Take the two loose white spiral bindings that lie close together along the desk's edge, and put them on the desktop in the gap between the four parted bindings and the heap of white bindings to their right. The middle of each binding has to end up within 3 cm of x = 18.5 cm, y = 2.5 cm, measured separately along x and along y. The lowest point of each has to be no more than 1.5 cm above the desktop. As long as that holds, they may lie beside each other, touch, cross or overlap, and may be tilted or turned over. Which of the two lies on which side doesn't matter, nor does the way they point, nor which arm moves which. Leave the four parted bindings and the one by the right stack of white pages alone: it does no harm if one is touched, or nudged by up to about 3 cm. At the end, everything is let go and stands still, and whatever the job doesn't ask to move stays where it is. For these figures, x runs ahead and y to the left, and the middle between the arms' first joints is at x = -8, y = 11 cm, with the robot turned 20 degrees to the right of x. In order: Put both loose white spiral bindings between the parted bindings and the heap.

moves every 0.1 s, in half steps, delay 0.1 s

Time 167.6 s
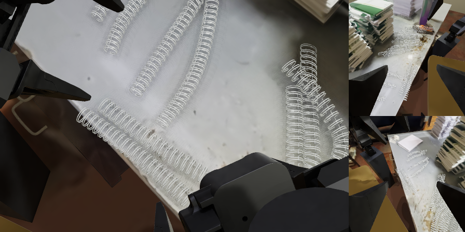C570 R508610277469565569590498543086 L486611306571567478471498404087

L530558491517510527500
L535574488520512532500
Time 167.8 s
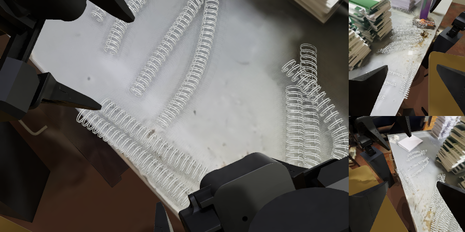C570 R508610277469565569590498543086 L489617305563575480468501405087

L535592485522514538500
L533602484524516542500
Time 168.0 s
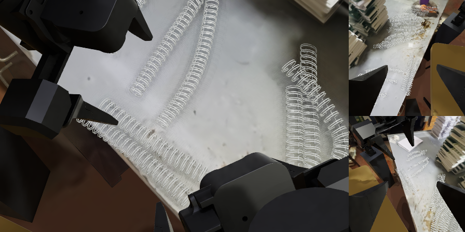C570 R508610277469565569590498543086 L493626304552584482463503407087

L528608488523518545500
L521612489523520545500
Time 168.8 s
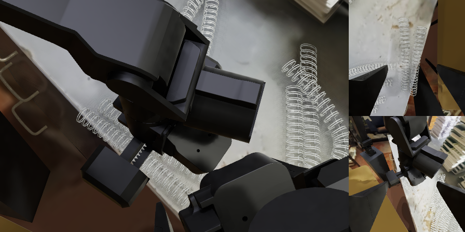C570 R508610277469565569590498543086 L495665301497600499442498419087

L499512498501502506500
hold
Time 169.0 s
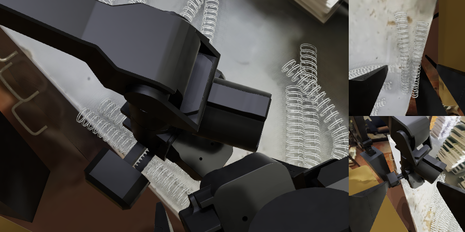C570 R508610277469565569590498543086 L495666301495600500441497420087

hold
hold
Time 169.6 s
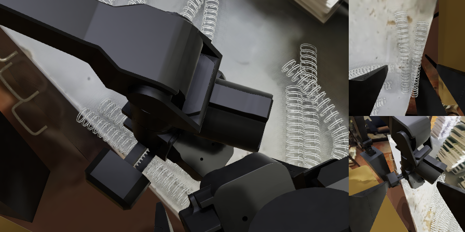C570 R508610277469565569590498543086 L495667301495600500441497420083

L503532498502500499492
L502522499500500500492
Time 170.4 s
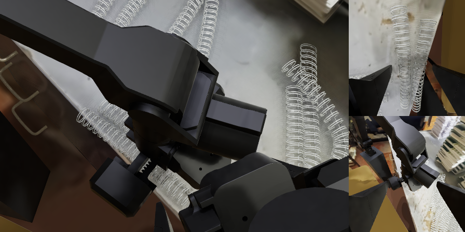C570 R508610277469565569590498543086 L496676301496600500441497420072

L498510501
L498508501
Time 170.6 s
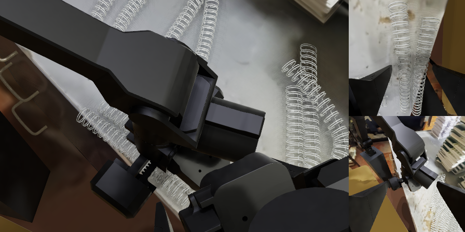C570 R508610277469565569590498543086 L496677301496600500441497420072

L499506498500500500495
L500502500500500500495
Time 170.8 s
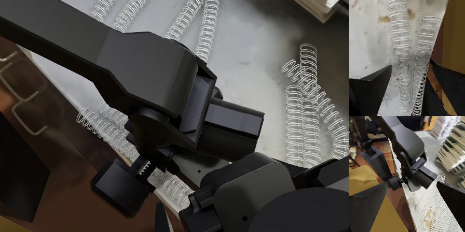C570 R508610277469565569590498543086 L496677301496600500441497420068

L498500501501500502492
L498500501500500500492
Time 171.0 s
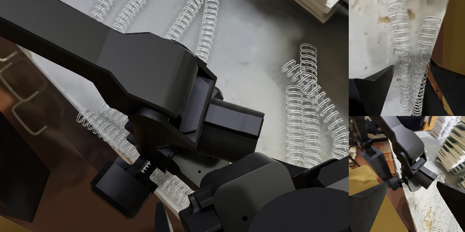C570 R508610277469565569590498543086 L496677301496600500441497420063

L500500500500500500492
L500500500500500500492
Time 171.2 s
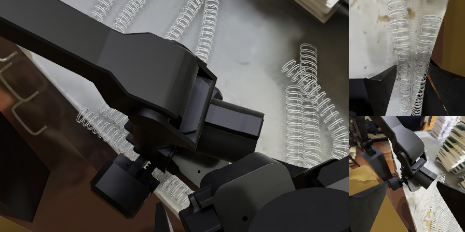C570 R508610277469565569590498543086 L495677301496600500441497420057

L500500500500500500492
L500502500500500500492
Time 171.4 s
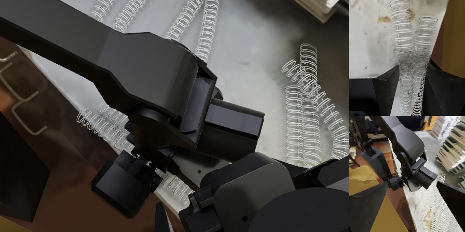C570 R508610277469565569590498543086 L495677301496600500441497420048

L500500500500500500492
L500500500500500500492
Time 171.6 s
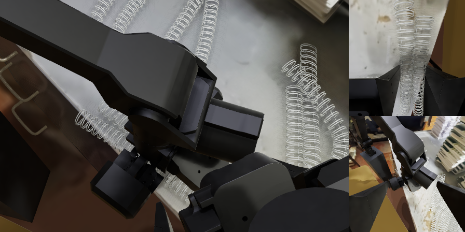C570 R508610277469565569590498543086 L495677301496600500441497420036

L500500500500500500492
L500500500500500500495
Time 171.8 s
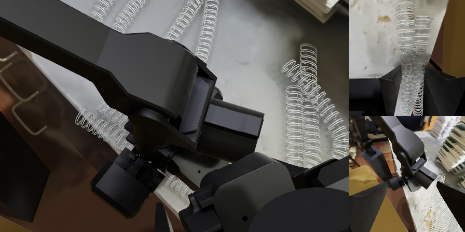C570 R508610277469565569590498543086 L495677301496600500441497420031

L500500500500500500492
L500500500500500500495
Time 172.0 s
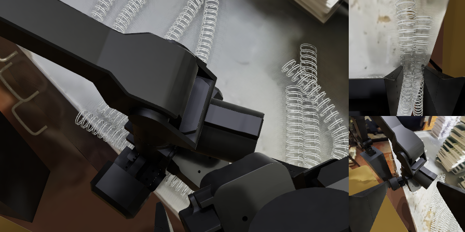C570 R508610277469565569590498543086 L495677301496600500441497420030

L500500500500500500492
L500500500500500500492
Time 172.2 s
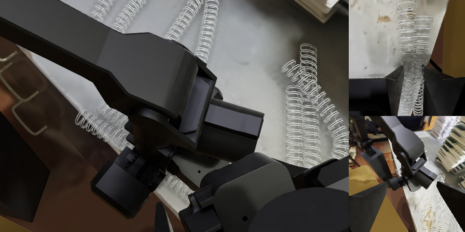C570 R508610277469565569590498543086 L495677301496600500441497420029

L500500500500500500495
L500500500500500500492
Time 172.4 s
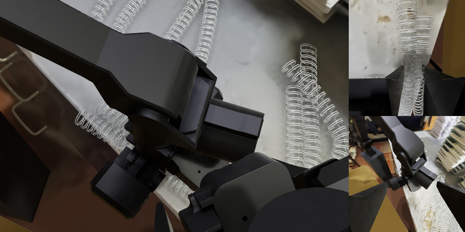C570 R508610277469565569590498543086 L495677301496600500441497420028

L500500500500500500495
L500500500500500500495
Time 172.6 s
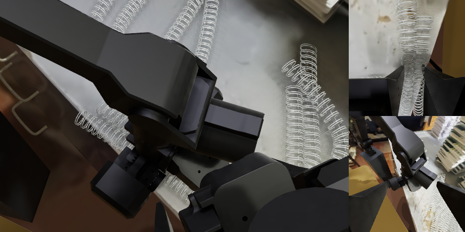C570 R508610277469565569590498543086 L495677301496600500441497420028

L500488500500500500506
L500476500
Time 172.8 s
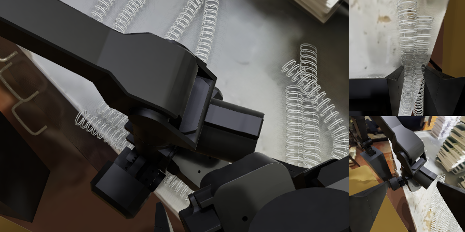C570 R508610277469565569590498543086 L496677301496600500441497420028

L500480500
L500480500
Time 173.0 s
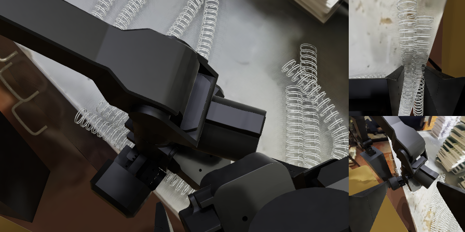C570 R508610277469565569590498543086 L495674301495600500441497420028

L502476499
L500470500
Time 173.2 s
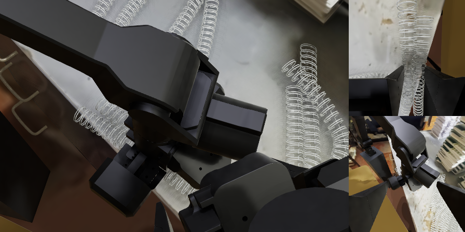C570 R508610277469565569590498543086 L496672301496600500441497420028

L500468500
L500478500
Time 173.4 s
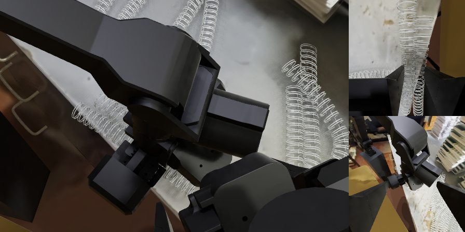C570 R508610277469565569590498543086 L496669301496600500441497420028

L500492500
hold
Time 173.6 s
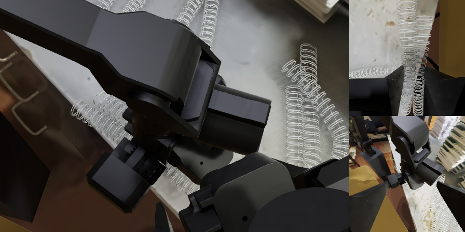C570 R508610277469565569590498543086 L496668301496600500441497420028

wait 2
L509498506500516500500
L516498511500532500500
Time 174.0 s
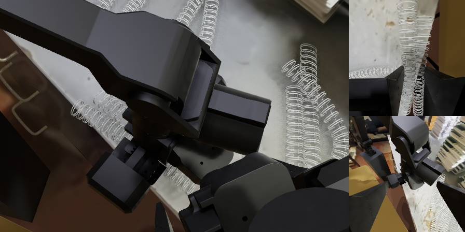C570 R508610277469565569590498543086 L496668301496600500439497421028

L523498514500540500500
L523498514500538500500
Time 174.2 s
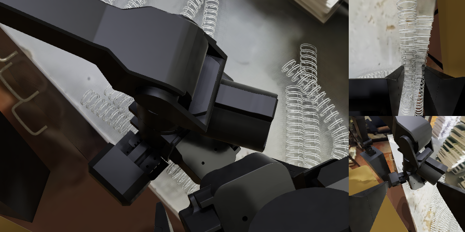C570 R508610277469565569590498543086 L498668303496600500428497431028

L521498515500538500500
L520498513500538500500
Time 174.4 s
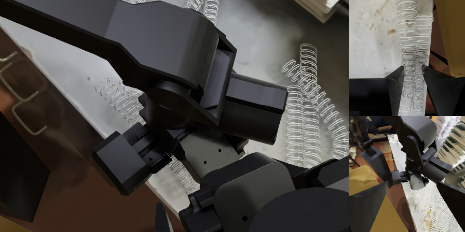C570 R508610277469565569590498543086 L501668304496600500419496441028

L521498515500538500500
L522498512500538500500
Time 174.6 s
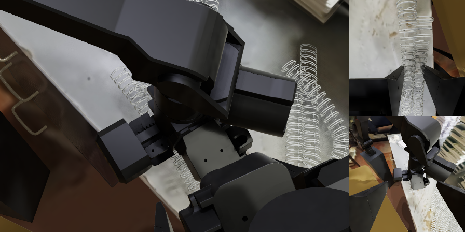C570 R508610277469565569590498543086 L503668305495600500412496452028

L522500512500540500500
L520502513501540502500
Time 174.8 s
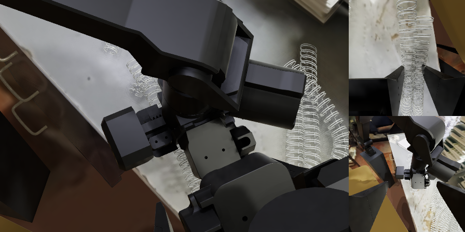C570 R508610277469565569590498543086 L505668307495600500407496464028

L521502515500538500500
L521502515500538500500
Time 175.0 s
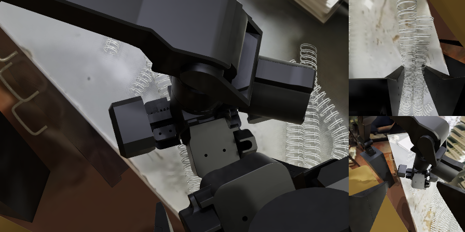C570 R508610277469565569590498543086 L507668308495600500403495478028

L521504515500540500500
L522504512500540500500
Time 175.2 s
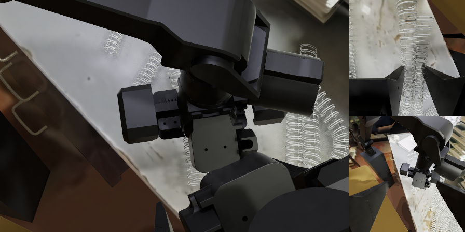C570 R508610277469565569590498543086 L509669309495600500401495491028

L512504509500524500500
L511502507500522500500
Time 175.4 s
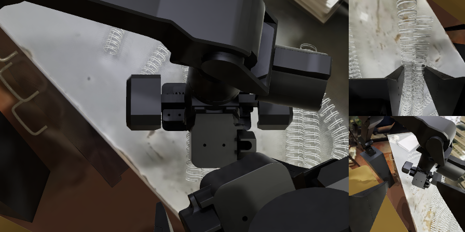C570 R508610277469565569590498543086 L511669310495600500400495503028

L514506510500524500500
L514504510500524500500
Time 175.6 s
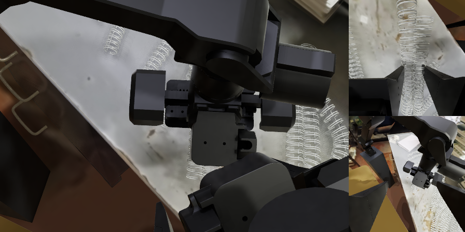C570 R508610277469565569590498543086 L512670311495600500401495510028

L511504510500520500500
L511506507500520500500
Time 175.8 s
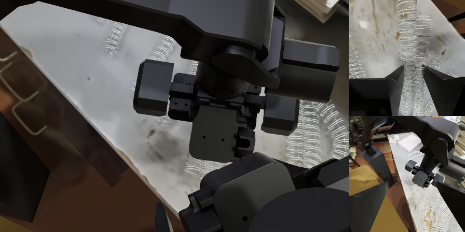C570 R508610277469565569590498543086 L513670312495600500401495516028

L511506507500522500500
L510504505500518500500
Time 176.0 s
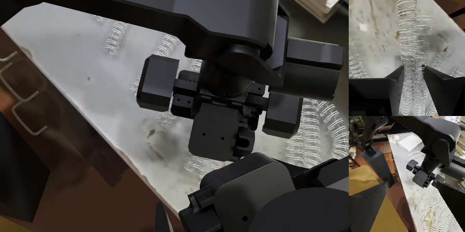C570 R508610277469565569590498543086 L514671313495600500403495524028

L505506504500508500500
L502510499
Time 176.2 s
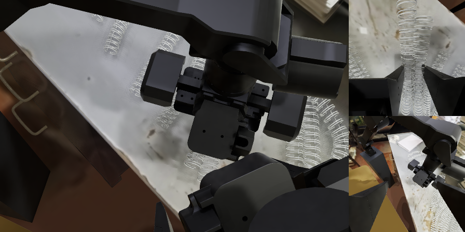C570 R508610277469565569590498543086 L515671313495600500404495529028

L500512500
L501510502
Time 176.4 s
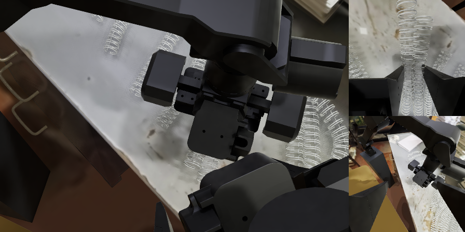C570 R508610277469565569590498543086 L515672313495600500404495528028

L498510501
L500508500
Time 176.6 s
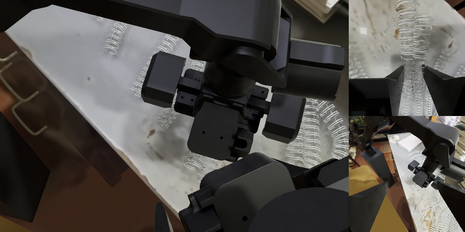C570 R508610277469565569590498543086 L515674313494600500404495528028

L500508500
L500510500
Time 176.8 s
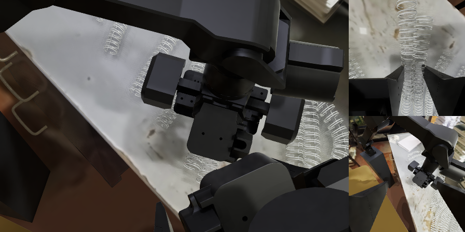C570 R508610277469565569590498543086 L515674313495600500404495528028

L500510500
L500508500
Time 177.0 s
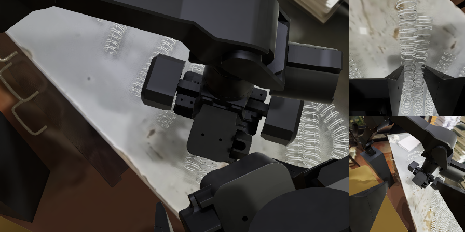C570 R508610277469565569590498543086 L515675313495600500404495528028

L500510500
L500512500
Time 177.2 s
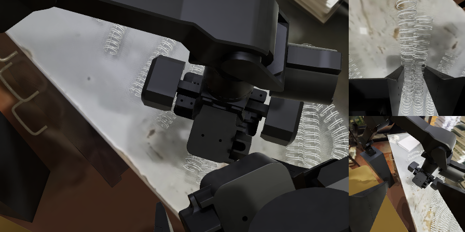C570 R508610277469565569590498543086 L515676313495600500404495528028

L500508500
L500504500
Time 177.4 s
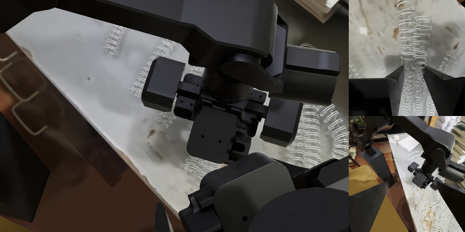C570 R508610277469565569590498543086 L515677313495600500404495528028

hold
hold
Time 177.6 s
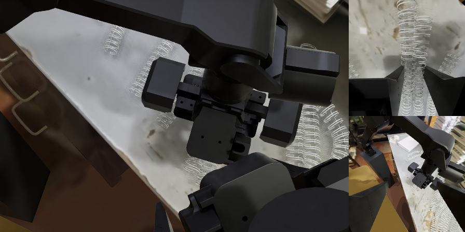C570 R508610277469565569590498543086 L515677313495600500404495528028

hold
L500502500501500502523
L500500500500500500523
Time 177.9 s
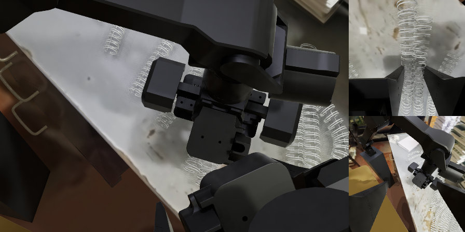C570 R508610277469565569590498543086 L515677313495600500404495528037

L499500498500500500513
hold
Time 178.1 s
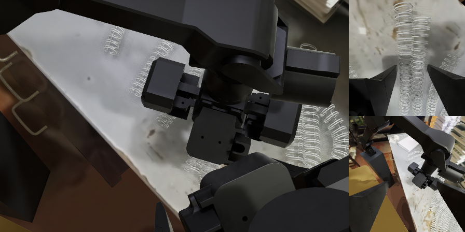C570 R508610277469565569590498543086 L514677313494600500404495528051

hold
hold
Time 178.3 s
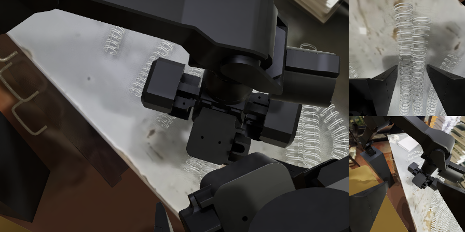C570 R508610277469565569590498543086 L515677313495600500404495528051

hold
L500488500
L500476500
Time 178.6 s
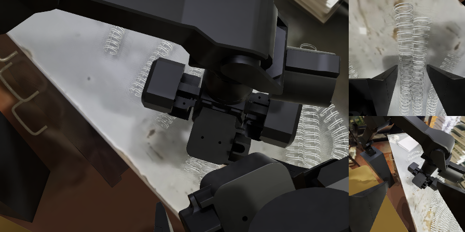C570 R508610277469565569590498543086 L515677313495600500404495528051

L500480500
L500480500
